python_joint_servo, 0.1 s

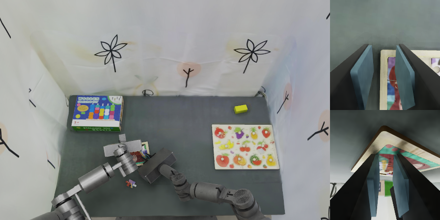R joints 136 -110 -27 32 10 -20 80, 449 85 24, 53 49 -70, -67 74 1, 13. L joints -113 -103 147 -63 11 77 -70, 502 182 39, 41 9 -91, 19 -98 -1, 21. Camera 19 -17 1295, 47 1 -88, -1 -100 -2
right.servo_j([2.379, -1.923, -0.465, 0.557, 0.169, -0.354, 1.393])
right.gripper.move(0.013)
left.servo_j([-1.971, -1.790, 2.568, -1.094, 0.193, 1.340, -1.227])
left.gripper.move(0.021)

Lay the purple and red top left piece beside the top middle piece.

right.gripper.move(0.014)
left.servo_j([-1.977, -1.818, 2.574, -1.035, 0.203, 1.310, -1.246])
left.gripper.move(0.000)
